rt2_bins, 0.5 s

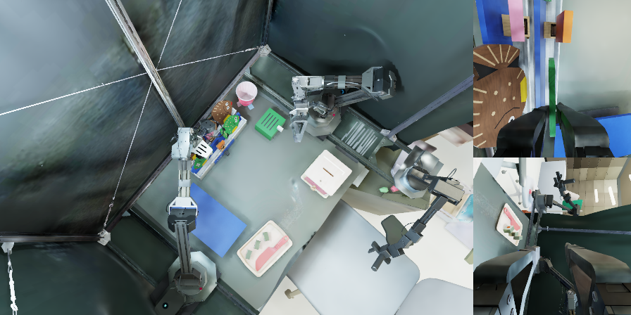R -4 -217 306, -64 74 -18, -10 15 98, 29. L 281 48 172, -23 2 -97, -97 -3 23, 6. Camera -40 195 1511, 14 -17 -97, -78 -62 -1

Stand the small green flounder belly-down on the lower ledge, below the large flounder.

0 128 128 128 128 128 128 130 127 128 118 129 129 128 255
